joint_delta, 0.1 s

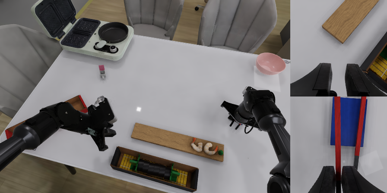R joints 6 123 -103 -10 60 37, 492 -276 53, 24 -12 -96, -45 -90 0, 5. L joints -8 87 -54 -35 46 69, 318 169 119, 28 -42 -86, -83 -56 0, 13. Camera 105 -3 695, 54 12 -83, 22 -97 0

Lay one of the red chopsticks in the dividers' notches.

R531385657516416360495 L500500500500500500499
